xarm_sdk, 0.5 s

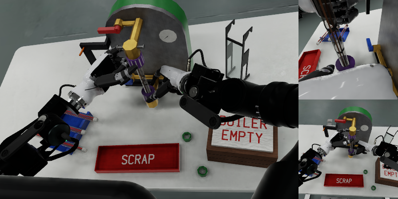R 446 -13 80, -7 91 -41, 98 0 -18, 52, tips -42 116 190, -42 184 204, -49 122 151, -69 128 142, -89 134 133. L 445 -4 223, 19 -90 40, 98 19 -5, 51, tips 37 87 198, 40 170 210, 44 111 154, 66 116 149, 87 119 142. Camera 6 -209 714, 53 25 -81, 13 -97 -22
right.set_servo_cartesian([445.8, -13.0, 80.1, -156.4, -63.4, 68.5])
right.set_gripper_position(466)
right.move_thumb(-42.4, 115.9, 190.4)
right.move_index(-42.2, 183.9, 204.3)
right.move_middle(-49.2, 121.9, 151.5)
right.move_ring(-68.9, 127.9, 141.6)
right.move_little(-88.6, 134.4, 132.5)
left.set_servo_cartesian([444.5, -3.7, 223.1, -7.6, 66.3, -86.1])
left.set_gripper_position(419)
left.move_thumb(37.1, 87.0, 198.2)
left.move_index(40.1, 170.1, 210.1)
left.move_middle(43.6, 111.2, 154.5)
left.move_ring(65.5, 115.5, 148.5)
left.move_little(86.9, 118.6, 142.1)

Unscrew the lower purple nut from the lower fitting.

right.set_servo_cartesian([442.7, -11.8, 77.6, -155.0, -63.3, 47.1])
right.set_gripper_position(516)
right.move_thumb(-42.4, 116.6, 190.2)
right.move_index(-42.5, 183.0, 204.4)
left.set_servo_cartesian([441.3, -7.8, 223.3, -8.1, 65.8, -65.4])
left.set_gripper_position(480)
left.move_thumb(37.1, 87.5, 198.2)
left.move_index(40.1, 169.5, 210.1)
